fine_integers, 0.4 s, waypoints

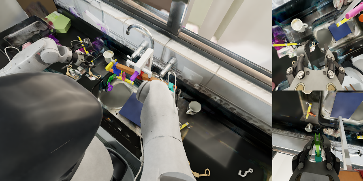R 412 -126 263, 28 -13 -95, -9 98 -16, 18. L 416 368 204, 58 -28 -77, -43 -91 0, 42. Camera 149 -174 931, 35 28 -89, 62 -78 0
41162,-12557,26258,-1614,28518,-2131,1833,41623,36768,20350,27506,-6122,9998,4153

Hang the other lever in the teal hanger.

41083,-12367,26349,-1739,28502,-2121,1728,41617,36749,20346,27508,-6119,10004,4176
